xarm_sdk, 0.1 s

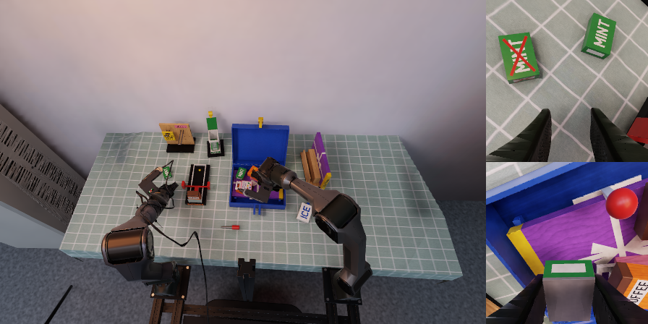R 337 -56 87, 24 -9 -97, 38 93 0, 32. L 306 361 71, 57 17 -80, 59 -76 26, 27. Camera -126 20 1053, 50 3 -86, 2 -100 -2
right.set_servo_cartesian([336.7, -56.2, 87.4, 179.7, 15.2, 157.8])
right.set_gripper_position(274)
left.set_servo_cartesian([306.3, 361.4, 70.7, 162.3, -32.5, 47.7])
left.set_gripper_position(231)

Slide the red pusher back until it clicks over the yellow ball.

right.set_gripper_position(228)
left.set_servo_cartesian([319.8, 344.7, 89.9, 165.4, -28.2, 34.6])
left.set_gripper_position(222)
